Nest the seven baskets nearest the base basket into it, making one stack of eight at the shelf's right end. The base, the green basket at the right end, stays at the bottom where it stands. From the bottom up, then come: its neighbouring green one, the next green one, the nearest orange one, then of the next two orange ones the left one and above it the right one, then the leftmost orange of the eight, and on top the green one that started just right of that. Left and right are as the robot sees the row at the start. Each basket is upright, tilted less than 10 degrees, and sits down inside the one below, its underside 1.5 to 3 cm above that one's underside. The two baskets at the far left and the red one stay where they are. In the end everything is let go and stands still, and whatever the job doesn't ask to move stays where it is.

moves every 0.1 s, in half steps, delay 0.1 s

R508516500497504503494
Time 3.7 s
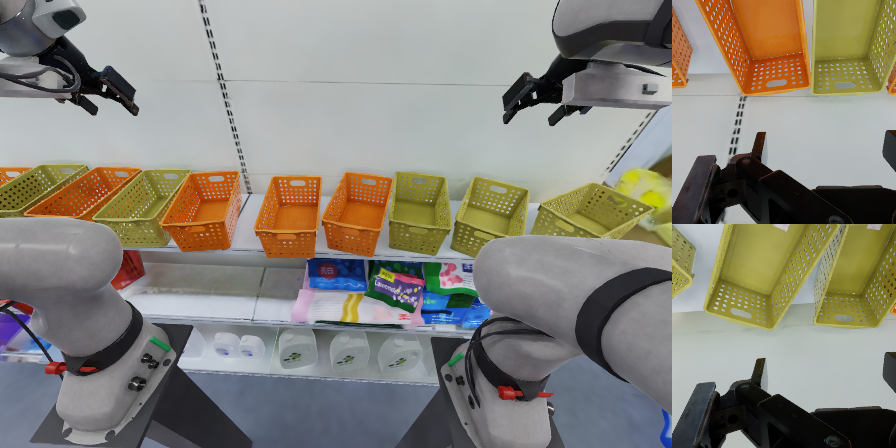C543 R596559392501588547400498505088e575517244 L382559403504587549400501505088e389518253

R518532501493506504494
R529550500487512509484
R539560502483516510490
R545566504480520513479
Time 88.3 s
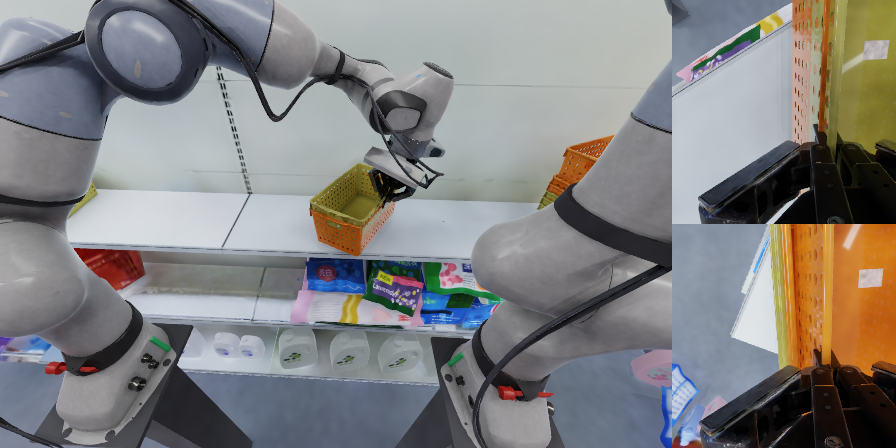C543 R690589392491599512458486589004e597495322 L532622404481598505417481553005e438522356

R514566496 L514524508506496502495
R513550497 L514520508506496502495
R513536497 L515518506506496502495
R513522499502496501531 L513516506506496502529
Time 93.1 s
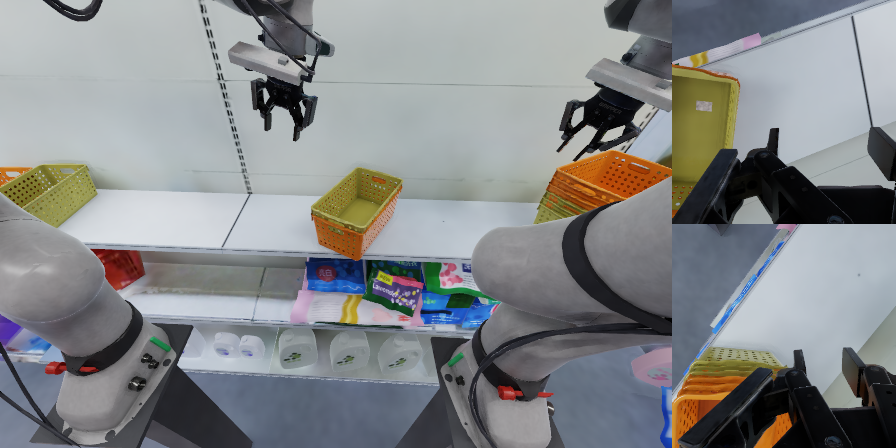C543 R630577394484598510438482577034e578493287 L468572405482598501408482535070e399491317

R416514481500496494505 L419510484499498487500
R412516482502496494505 L418510481499498487500
R400518485502494494505 L407512482501496488500
R415514485502498494500 L426512483501498488500
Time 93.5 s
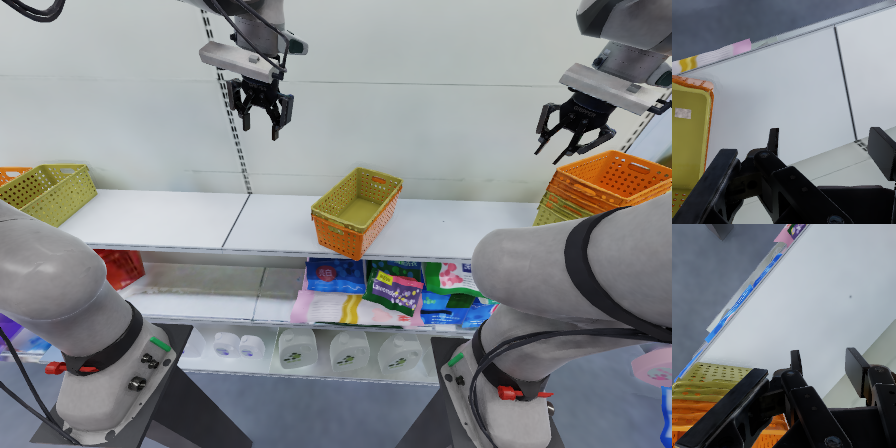C543 R619579394484598508434483574039e576494282 L456572405483599500407484533070e394491311

R411514484503498497500 L424512483501498488500
R407514484503496497500 L420510482501498488500
R396516486504496499500 L411512484501498488500
R413514484 L428510484501498488500
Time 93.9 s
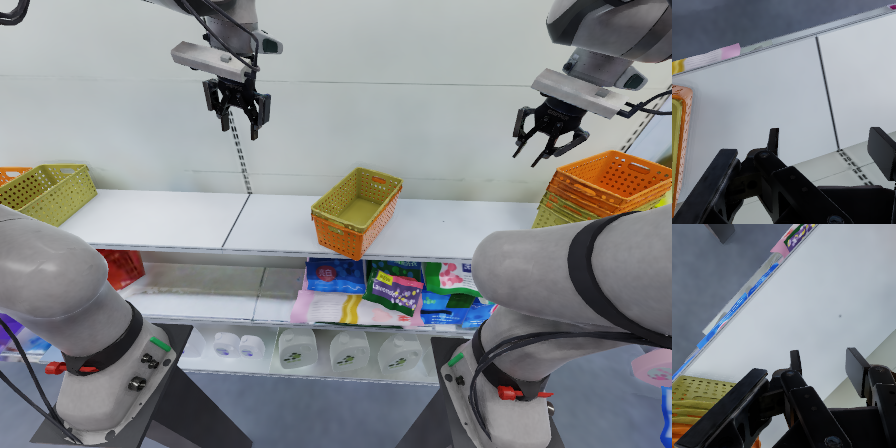C543 R607581394485599507431485570040e575495279 L444572405484599499406485530070e391491305

R411514484504498499500 L424510483501498488500
R409514483504496499500 L422510482503498488500
R399516484502494499500 L411512484503498488500
R415514485 L428512484503500488500
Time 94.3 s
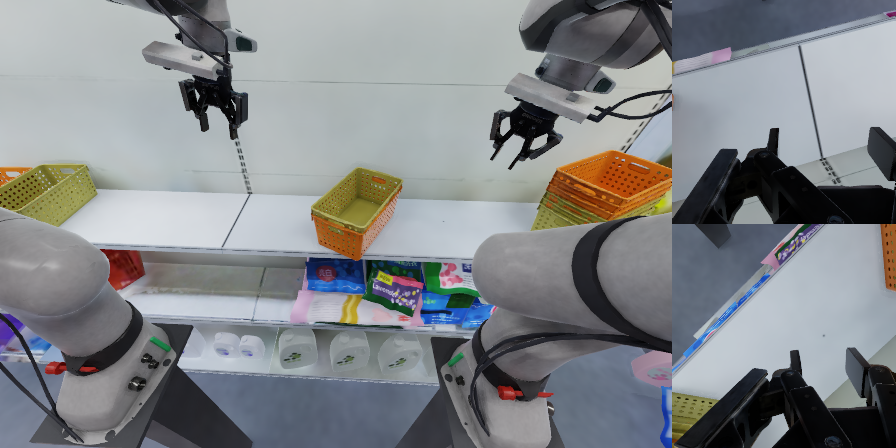C543 R593583394484599506427484567040e574496276 L430572405486599497405487527070e387492300

R419514484503498497500 L430512485505500491500
R424512483504500499500 L431512485505502491500
R419514484504498499500 L435512488504502493500
R416514483 L434512490506502493500
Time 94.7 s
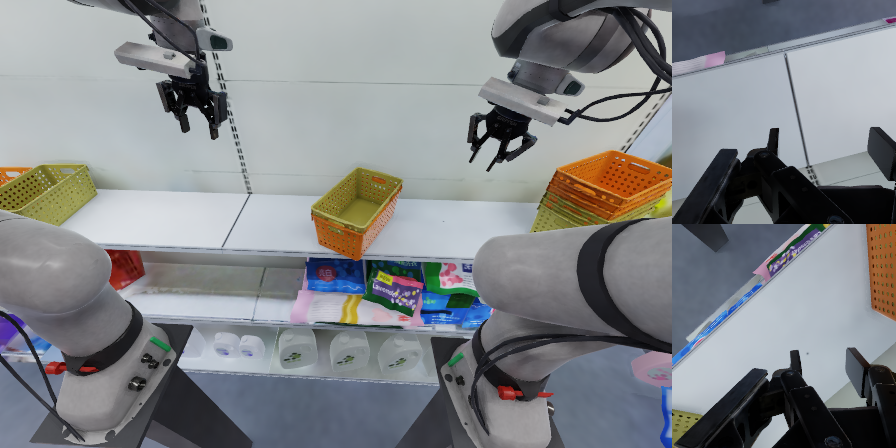C543 R582585395484599505424484563040e575496275 L420572404488599496404489525070e385493295

R407516482504498499500 L453510491505502495500
R402516481504496499500 L472510490507504496500
R399518482503496497500 L486510490507504498500
R422514480 L490512491507506498500
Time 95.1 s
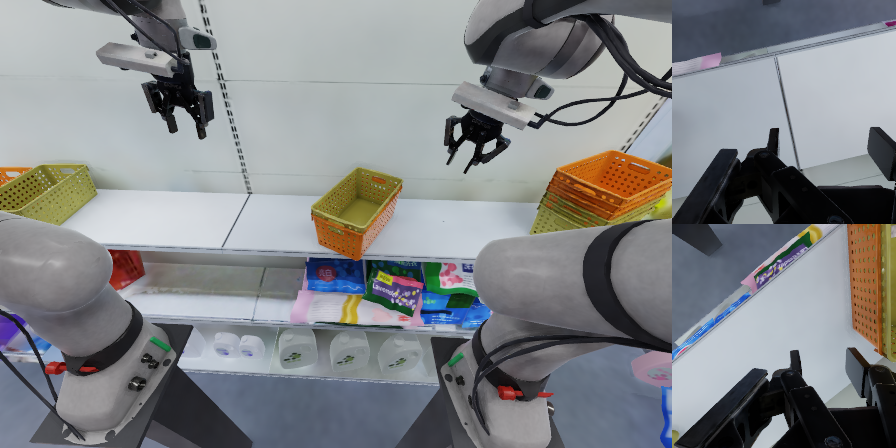C543 R569587395483598505422484560040e575496275 L414572404490599496403491524070e384494293

R424516483503500497500 L492512492507506498500
R421516484502498499500 L492512492507506498500
R411520485 L492510492505504497500
R427518486502500499500 L492506492
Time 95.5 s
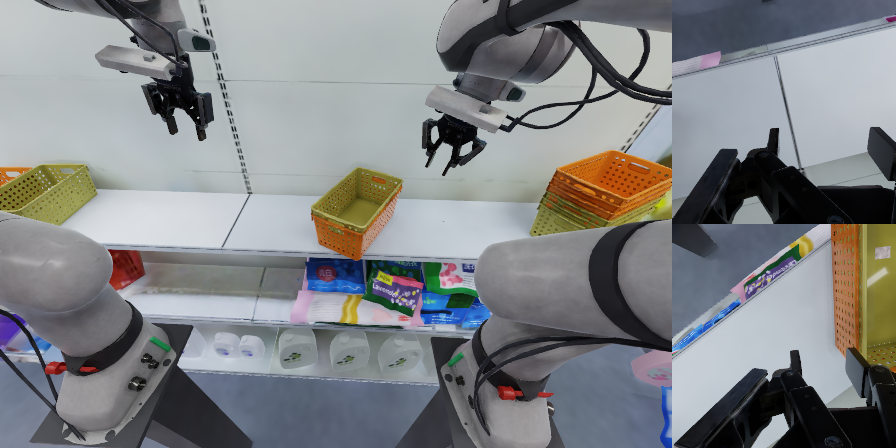C543 R557588395484599505419484557040e575496274 L414573404490599497404491526070e384494292

R424522489501500498500 L495502495
R419524492500498500500
R408528495
R426524496498500499500 L503500503
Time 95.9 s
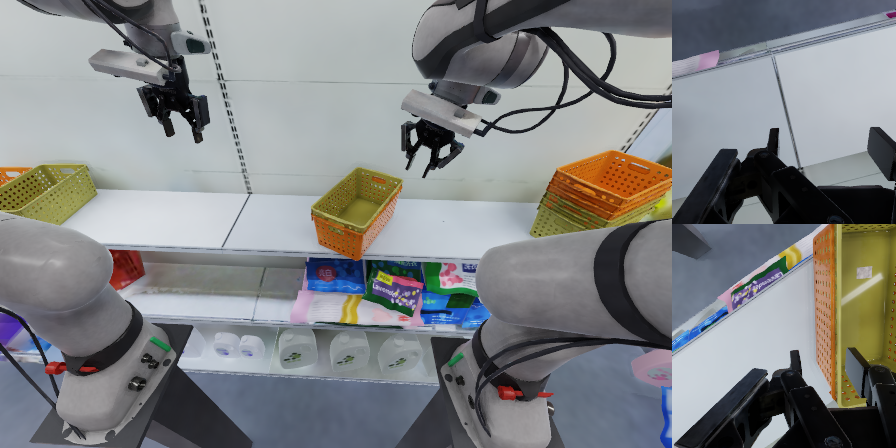C543 R545589394483598505418483554040e575496275 L412574403491600499404491526070e383495289

R428522497499500498500 L505500504
R432518498 L505500504
R434514500498502499500 L505500504
R438514499 L505500504
